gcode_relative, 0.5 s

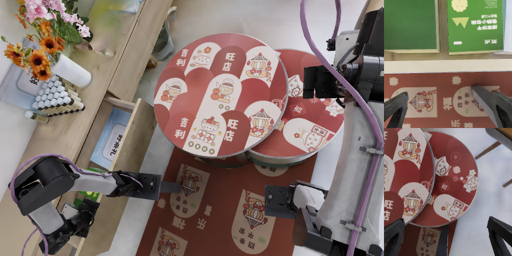R 277 -350 313, 47 2 -88, 1 -100 -1, 90. L -150 500 31, 12 37 -92, 97 -25 3, 90. Camera 7 -200 839, 26 32 -91, 10 -95 -30

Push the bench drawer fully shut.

T2 G91 G1 X-0.9 Y-2.3 Z-29.7 A0.6 B0.1 C-0.1 S89.6
